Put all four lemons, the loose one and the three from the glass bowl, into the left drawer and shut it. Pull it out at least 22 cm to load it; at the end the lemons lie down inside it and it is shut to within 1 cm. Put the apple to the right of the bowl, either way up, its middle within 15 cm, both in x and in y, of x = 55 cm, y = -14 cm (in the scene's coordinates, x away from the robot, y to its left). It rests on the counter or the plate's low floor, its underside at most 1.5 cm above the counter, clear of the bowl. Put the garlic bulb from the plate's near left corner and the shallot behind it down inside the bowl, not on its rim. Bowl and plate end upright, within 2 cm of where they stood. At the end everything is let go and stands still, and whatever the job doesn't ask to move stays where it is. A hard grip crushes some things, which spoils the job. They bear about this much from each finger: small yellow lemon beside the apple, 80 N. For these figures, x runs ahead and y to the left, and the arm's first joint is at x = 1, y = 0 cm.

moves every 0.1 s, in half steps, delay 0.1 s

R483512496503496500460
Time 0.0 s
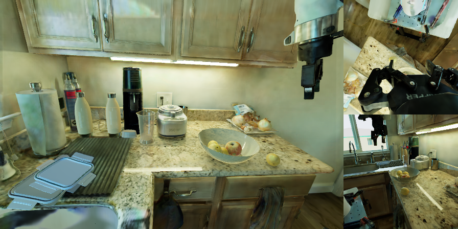C519 R617523361527596494425517436084e673439273

R467524492507490499460
R436546484513482499460
R413564480517478498465
R391582473523472499474
R376594470524468497484
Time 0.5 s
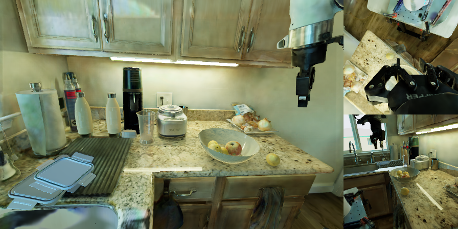C519 R608529358527596502431521430048e672438274

R369600471527466498493
R364602472529466496500
R361604475527464498500
R359604475527464498500
R356606475526464499500
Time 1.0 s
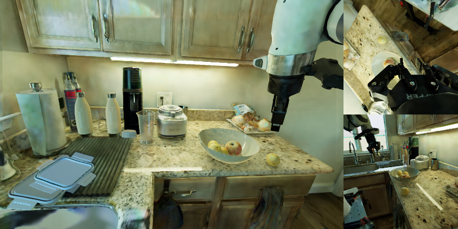C519 R584547351526593525450536421036e663437282

R350606474524464500500
R346610478524464500500
R343614481523462502500
R342626486523462502500
R345636487521460500500
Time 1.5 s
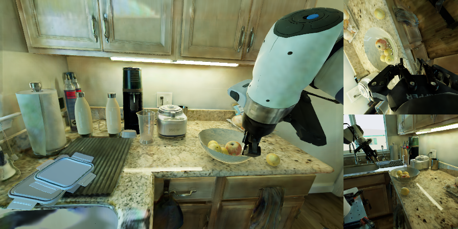C519 R561565346518585550473553420036e644439301

R354644494523464499500
R362650501523466499500
R374654514524470497500
R385656523524470497500
R404644533524474497500
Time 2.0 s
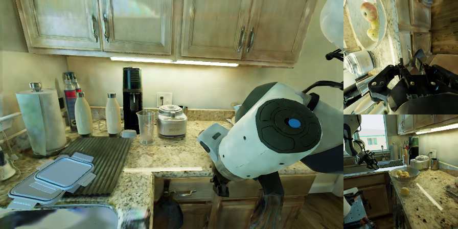C519 R538590343502576565495565424036e620455322

R419632538523476499500
R439602537518482500500
R452576536517486501500
R466540527513492502500
R473514521511496504500
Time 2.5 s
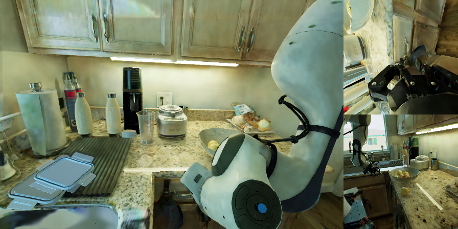C519 R529612348494570571508571430036e604474327

R478496514508500503500
R482488513507500505500
R486488512507500505500
R489490512505500503500
R492492509505500503500
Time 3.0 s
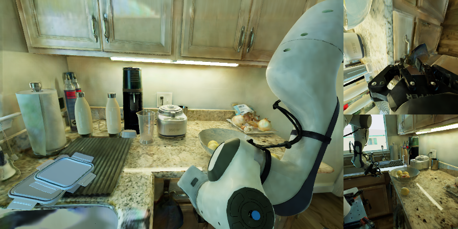C519 R526614349493569572508573432036e602477327

R495494507
R497498503
hold
hold
hold
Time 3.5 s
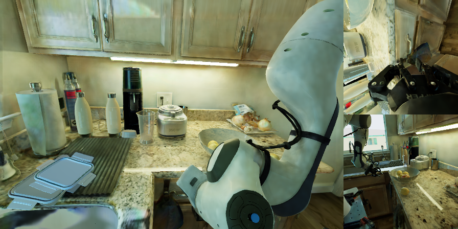C519 R525613350492567574507574433036e602477327

hold
R501518510504500499500
R500536518508500501500
R499570535514502501500
R497600545520502501500
R493630562525502502500
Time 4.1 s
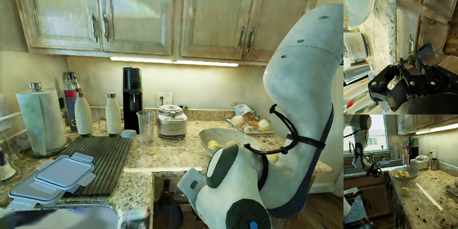C519 R526616353491563577507578438036e600481326

R491650572528502502500
R486644578523502502500
R483630581514502501500
R482598574507502502500
R481568567
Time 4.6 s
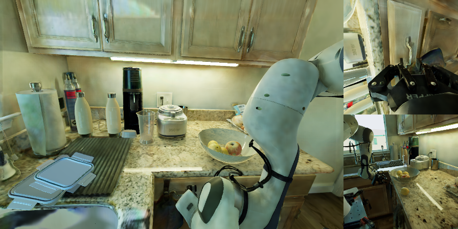C519 R526640369491550586506587451036e592503326

R482548553
R486542542
R490534525493502498500
R496530514492500497500
R497526505492500497500
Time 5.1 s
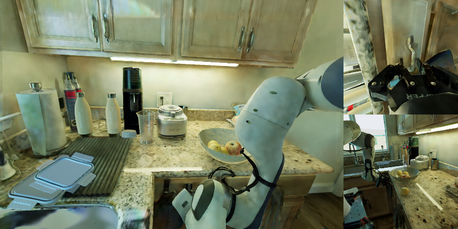C519 R524644376491547588504588453036e591511327

R498524501490500495500
R500522500490498495500
R502522499490498495500
R503518500493500495500
R504512502495500497500
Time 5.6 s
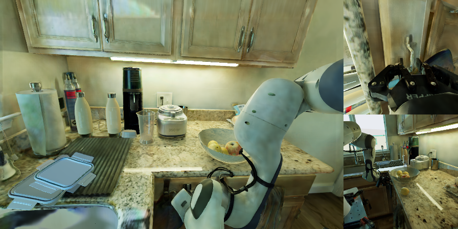C519 R523646377491549587504587451036e591512328

R502508499
R502504496
R499500496
R499498496
hold
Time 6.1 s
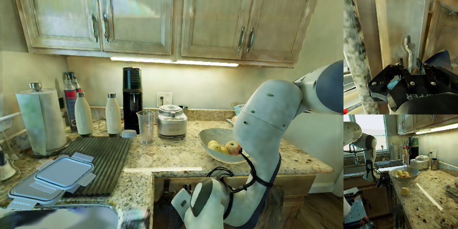C519 R523647377491550586505586450036e591513329

hold
hold
R504498502
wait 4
R502498499502500499464
R502498499502500499464
R502498499502500499467
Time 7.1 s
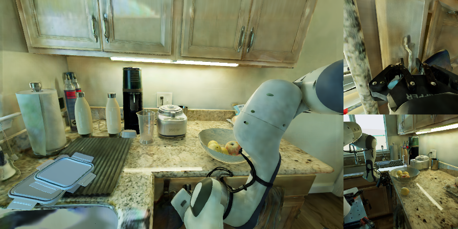C519 R523647377491550586505586450024e592513329

R502498499502500499476
R503498500502500499486
R501496502503500500488
R501496502503500500488
R501496502503502500488
R501496502
R501496502
R501496502
R501496502
R501496502
R501496502
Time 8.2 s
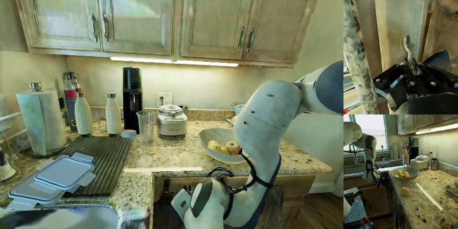C519 R523648377491550586505586450012e591513329

R501496502
R501496502
R501496502
R501496502
R501496502
R501496502
R501496502
R501496502
R501496502
R501496502
R501496502
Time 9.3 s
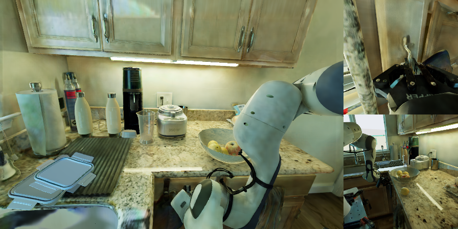C519 R523648376492550586505587450012e591513328

R502496485
R504496468
R507496441
R510496417
R512496392
R514496373
R515496362
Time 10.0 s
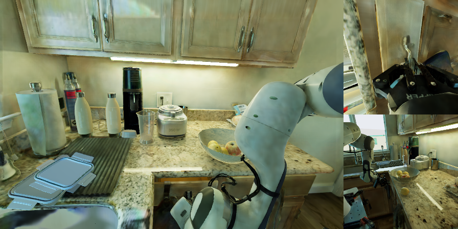C519 R524648367494549587505587451012e590513324

R515496359497496503490
R514496361495496504490
R515496365495496504490
R515496368495496504490
R514496371495496504490
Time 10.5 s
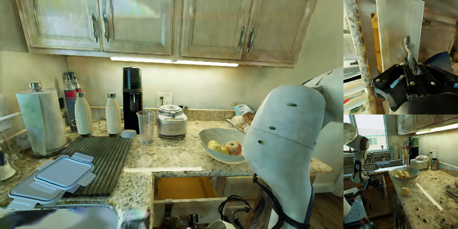C519 R527647344494549587506587451012e587513314

R514496373497496505490
R514496373
R514496385
R513496393
R511496416
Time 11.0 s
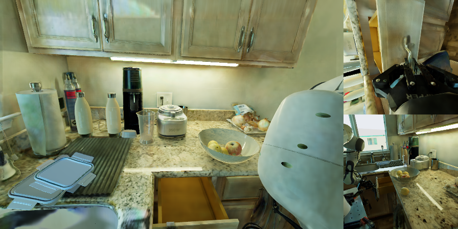C519 R529648322492550586507587451012e585513305

R509496434
R507496462
R504496480
R505496493
R503496497
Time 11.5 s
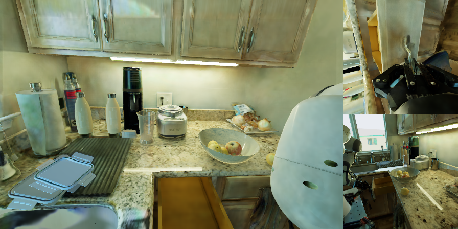C519 R530648312491550586507586450012e585514300

R503496497
R503496497
R503496497
R503496497
R503496497
R503496497
R503496497
R503496497
R503496497
R503496497500504503526
R503496497500504503526
R503496497500504503526
R496504495497500503517
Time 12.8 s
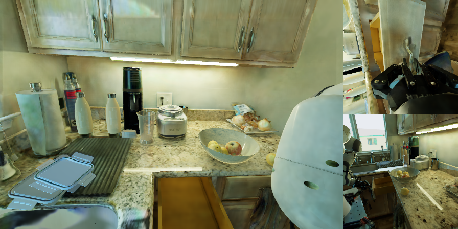C519 R531646313493548587506588452025e585514299

R490512495494496502508
R492512497494496502500
R492512497493496501500
R492512497494496500500
R492510499
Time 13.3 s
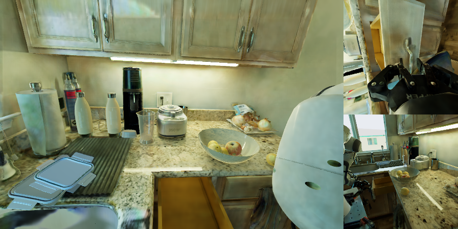C519 R531646312493549587505587451037e585514299

R493506504
R494504505
R495502504
hold
hold
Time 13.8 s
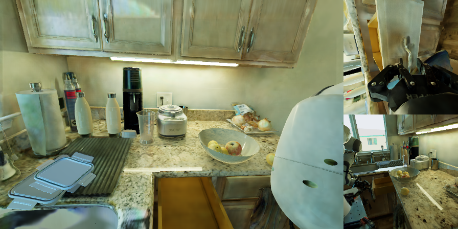C519 R530647312492550586505587450037e585514300

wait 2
R503490482
R504480465
R506450447497498500500
R507420435495496497500
R513374454488494495500
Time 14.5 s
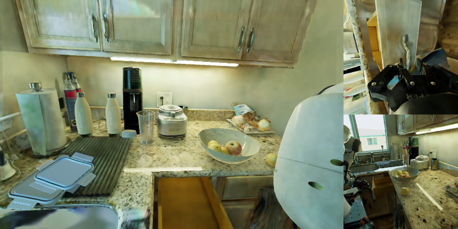C519 R529646308490552585505586449037e585511300

R517340477481492493500
R527320513474488491540
R537314542470486489540
R550322573467484489540
R562332592467484489532
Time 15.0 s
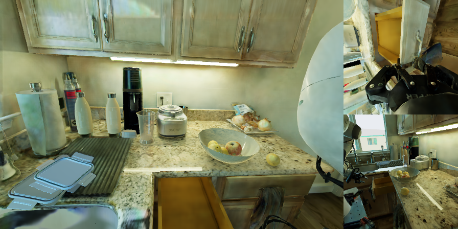C519 R527621304485563576512578438053e592487307

R571350608465482488523
R576362617465482488515
R576380627467482489506
R575392631468482491500
R572408637472484492500
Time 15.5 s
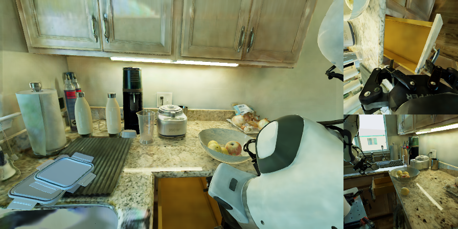C519 R535598325482581557525559423081e617457321

R567418638472484492500
R563430639473484494500
R558440643473486494500
R554448647473486494500
R546454638473486494500
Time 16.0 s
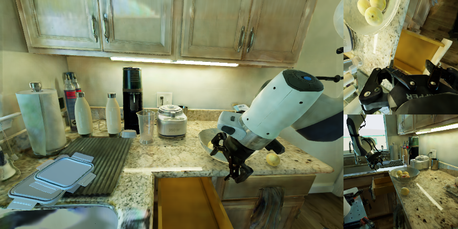C519 R547586353482591538536542417082e638445323

R531466600480488496500
R525474590480486496500
R516482558483488499500
R518482575478486496500
R510484560482490497500
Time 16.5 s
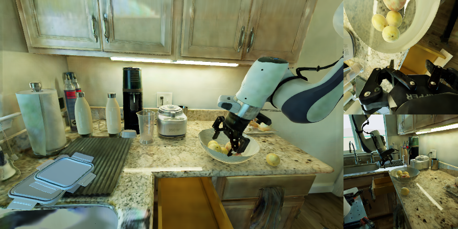C519 R555580374483596524544529415082e646444326

R515490588475488495500
R520500608468484494500
R515520612465484493500
R507538608466486498500
R490554570469490501500
